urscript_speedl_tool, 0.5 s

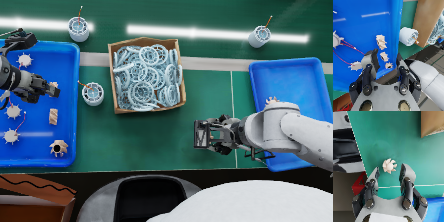R 277 822 99, -37 93 2, 5 0 100, 57. L -159 792 197, 50 87 -3, 86 -50 -5, 46. Camera 863, 18 96 20, 98 -19 0

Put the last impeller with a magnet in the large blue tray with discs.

speedl(in_tool([-0.012, -0.001, 0.031, 0.00, 0.00, 0.00]), a=5) # right
rq_move(135) # right
speedl(in_tool([-0.063, 0.111, 0.033, -0.23, -0.01, -0.01]), a=5) # left
rq_move(157) # left
